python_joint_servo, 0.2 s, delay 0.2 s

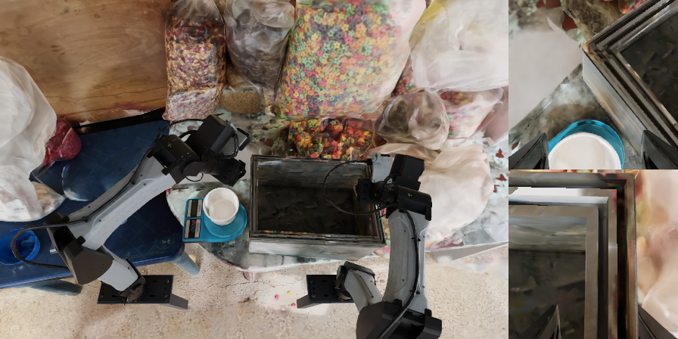R joints -18 59 55 -55 -10 -15, 253 -363 183, 54 0 -84, -1 -100 -1, 47. L joints -45 93 97 -61 2 -9, 281 17 253, 36 -41 -84, -62 -78 11, 60. Camera -96 -22 943, 47 -2 -88, 0 -100 2
right.servo_j([-0.318, 1.029, 0.967, -0.963, -0.168, -0.257])
right.gripper.move(0.047)
left.servo_j([-0.793, 1.619, 1.688, -1.065, 0.030, -0.159])
left.gripper.move(0.060)

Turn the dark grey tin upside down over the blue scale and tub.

left.servo_j([-1.071, 1.812, 1.889, -1.242, -0.414, -0.784])
